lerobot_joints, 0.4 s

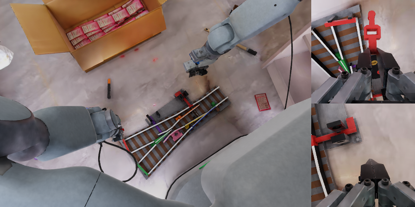R joints 21 57 -114 90 63 -17 -9, 383 -145 104, 4 25 -97, 99 -15 0, 0. L joints -45 -58 142 -107 132 -7 -6, 330 249 174, 1 -14 -99, 97 -24 4, 10. Camera 151 199 1089, 21 -14 -97, -55 -84 0
{"right_j1.pos": 21.3, "right_j2.pos": 57.4, "right_j3.pos": -113.8, "right_j4.pos": 89.6, "right_j5.pos": 63.4, "right_j6.pos": -16.6, "right_j7.pos": -9.2, "right_grip.pos": 0, "left_j1.pos": -44.6, "left_j2.pos": -58.4, "left_j3.pos": 141.6, "left_j4.pos": -106.8, "left_j5.pos": 131.5, "left_j6.pos": -7.2, "left_j7.pos": -6.4, "left_grip.pos": 9}

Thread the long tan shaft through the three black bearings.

{"right_j1.pos": 21.3, "right_j2.pos": 57.4, "right_j3.pos": -113.8, "right_j4.pos": 89.6, "right_j5.pos": 63.4, "right_j6.pos": -16.6, "right_j7.pos": -9.2, "right_grip.pos": 0, "left_j1.pos": -42.9, "left_j2.pos": -57.2, "left_j3.pos": 137.1, "left_j4.pos": -106.2, "left_j5.pos": 127.8, "left_j6.pos": -2.7, "left_j7.pos": -7.8, "left_grip.pos": 0}
